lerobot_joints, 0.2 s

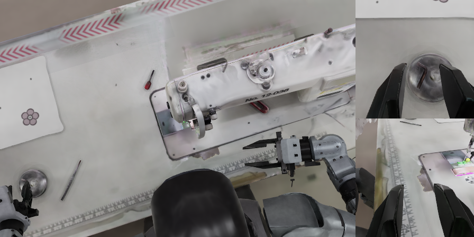R joints 23 -55 -1 -10 39 -31 73, 117 -145 70, 18 95 -26, 98 -18 0, 30. L joints 36 55 52 -17 -55 42 -27, 189 373 57, 75 -1 -66, -1 -100 1, 33. Camera 111 23 901, 16 -4 -99, -27 -96 0
{"right_j1.pos": 22.8, "right_j2.pos": -55.5, "right_j3.pos": -1.3, "right_j4.pos": -10.1, "right_j5.pos": 39.0, "right_j6.pos": -30.9, "right_j7.pos": 73.5, "right_grip.pos": 36, "left_j1.pos": 35.6, "left_j2.pos": 54.6, "left_j3.pos": 51.9, "left_j4.pos": -16.5, "left_j5.pos": -54.7, "left_j6.pos": 41.7, "left_j7.pos": -26.7, "left_grip.pos": 40}

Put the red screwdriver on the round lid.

{"right_j1.pos": 22.8, "right_j2.pos": -55.5, "right_j3.pos": -1.3, "right_j4.pos": -10.1, "right_j5.pos": 39.0, "right_j6.pos": -30.9, "right_j7.pos": 73.5, "right_grip.pos": 37, "left_j1.pos": 36.6, "left_j2.pos": 55.4, "left_j3.pos": 54.9, "left_j4.pos": -18.0, "left_j5.pos": -56.8, "left_j6.pos": 44.2, "left_j7.pos": -26.2, "left_grip.pos": 42}
